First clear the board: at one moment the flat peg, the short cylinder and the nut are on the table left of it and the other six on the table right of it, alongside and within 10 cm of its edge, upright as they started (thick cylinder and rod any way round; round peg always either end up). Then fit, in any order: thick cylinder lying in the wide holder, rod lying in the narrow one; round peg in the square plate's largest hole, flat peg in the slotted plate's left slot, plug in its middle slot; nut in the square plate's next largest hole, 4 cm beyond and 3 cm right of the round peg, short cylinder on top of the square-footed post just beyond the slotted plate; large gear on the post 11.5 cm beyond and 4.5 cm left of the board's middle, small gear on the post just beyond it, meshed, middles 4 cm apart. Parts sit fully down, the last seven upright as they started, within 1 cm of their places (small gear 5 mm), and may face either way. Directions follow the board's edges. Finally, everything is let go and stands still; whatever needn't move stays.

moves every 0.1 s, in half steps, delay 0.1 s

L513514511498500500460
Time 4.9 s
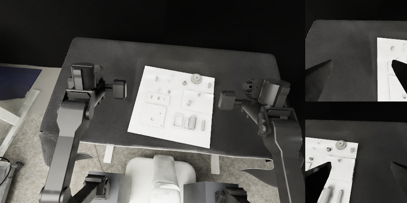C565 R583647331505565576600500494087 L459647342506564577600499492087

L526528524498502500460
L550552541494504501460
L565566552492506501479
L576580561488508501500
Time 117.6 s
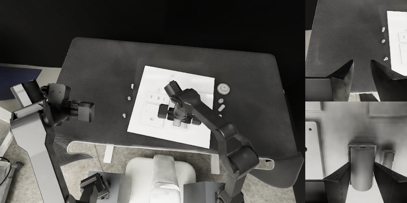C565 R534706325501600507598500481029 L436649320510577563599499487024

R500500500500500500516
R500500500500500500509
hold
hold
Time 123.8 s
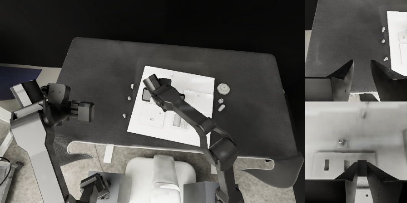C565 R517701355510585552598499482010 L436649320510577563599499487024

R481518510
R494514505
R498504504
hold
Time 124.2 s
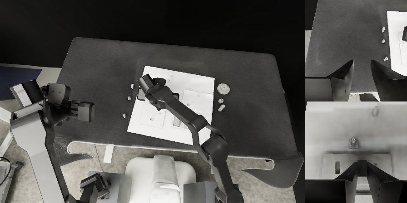C565 R513704357511585552598499481010 L436649320510577563599499487024

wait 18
R498500500500500502500
R502504500
R500506498
R498504500
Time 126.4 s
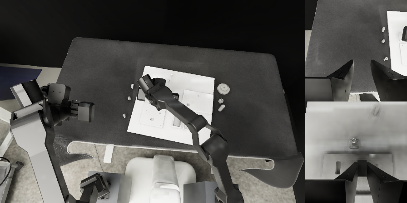C565 R512705357510585552598500481010 L436649320510577563599499487024

R498504500
hold
R498502500
R502504498
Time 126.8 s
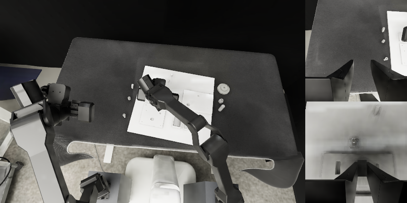C565 R512705357510585552598500481010 L436649320510577563599499487024

R500504500
R498504500
R498502500
R504504500
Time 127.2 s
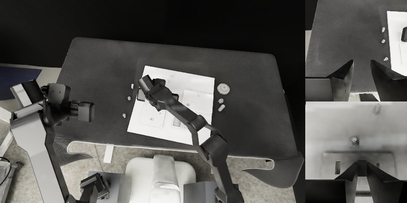C565 R512706357510585552598500481010 L436649320510577563599499487024

R502508502
R498508502
R498506500
hold
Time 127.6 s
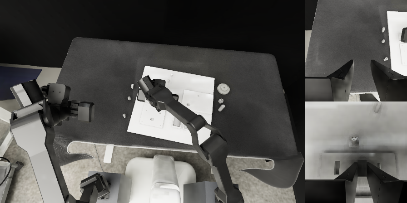C565 R512707357510585552598500481010 L436649320510577563599499487024

hold
hold
R500504498
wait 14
R500500500500500502514
R500502500500500502514
R500502500500500500510
hold
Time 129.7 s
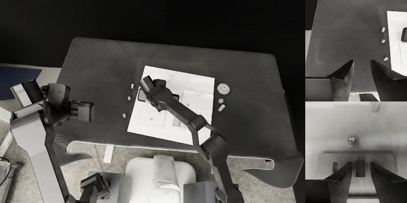C565 R513707357510585552598501481025 L436649320510577563599499487024

hold
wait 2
R498484496 L510516501500500502508
R499468492 L523530506500500500508
R510458477 L537558510496502500500
